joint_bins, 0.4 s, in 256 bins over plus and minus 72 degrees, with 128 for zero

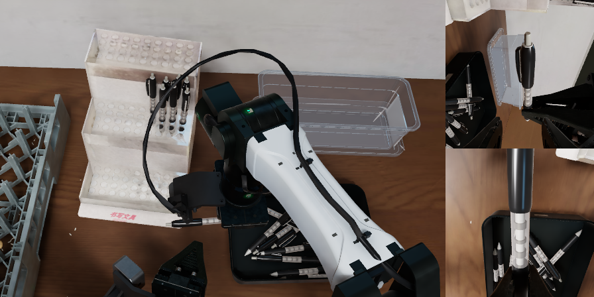R joints 25 110 100 -80 0 -69, 330 -104 169, -1 -1 -100, 100 7 -1, 9. L joints -65 93 28 51 -44 -104, 271 -43 167, 93 -33 -18, 19 0 98, 28. Camera 2 -7 879, 53 -10 -84, -4 -100 9

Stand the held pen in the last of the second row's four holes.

128 128 128 128 128 128 0 135 137 135 133 136 128 75
